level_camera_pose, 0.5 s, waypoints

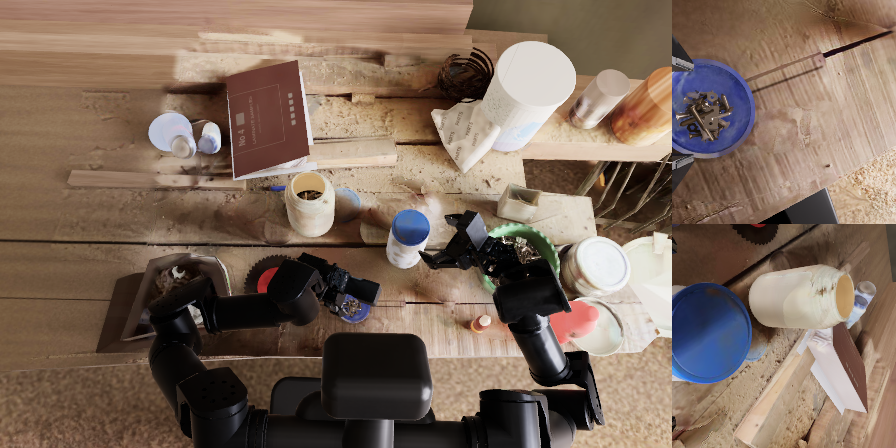R 227 1089 364, -65 58 50, 61 0 79, 102. L 33 1222 239, 32 94 -13, -38 1 -92, 58. Camera 1292, 1 94 34, 100 -1 0
R557772341435558550561500579102 L508806310532594487462501408058

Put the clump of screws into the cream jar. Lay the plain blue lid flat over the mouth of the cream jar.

R547777348435558550561500579101 L513815308532594487461500408057
